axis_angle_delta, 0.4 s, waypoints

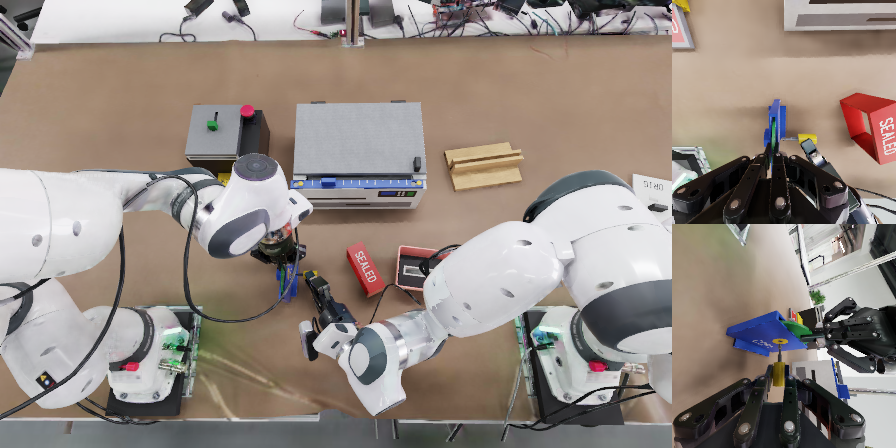R 135 118 72, 78 48 -40, 47 -1 88, 19. L 159 183 118, -25 4 -97, -3 -100 -3, 4. Camera -14 35 938, 32 2 -95, 0 -100 -2

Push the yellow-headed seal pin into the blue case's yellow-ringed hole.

right position: 0.2 0.5 -0.2; gripper: 0.0
left rotation: 0.49 0.86 -0.12 0.1; gripper: 0.0
